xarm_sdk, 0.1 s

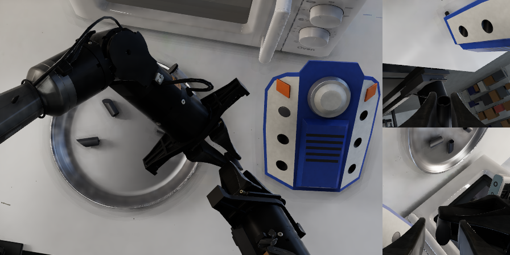R 187 -74 172, 68 45 -58, 11 72 69, 30. L 218 -55 161, -28 -69 -67, 70 -62 35, 12. Camera 83 -32 893, 22 4 -98, 18 -98 0
right.set_servo_cartesian([186.7, -73.7, 172.0, 130.1, 26.4, 143.8])
right.set_gripper_position(256)
left.set_servo_cartesian([218.1, -55.1, 160.8, 152.4, 40.7, 29.5])
left.set_gripper_position(106)

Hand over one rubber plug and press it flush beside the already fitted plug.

right.set_servo_cartesian([191.3, -68.8, 166.9, 129.4, 25.9, 142.9])
right.set_gripper_position(257)
left.set_servo_cartesian([218.0, -55.0, 160.6, 152.4, 40.8, 29.6])
left.set_gripper_position(60)
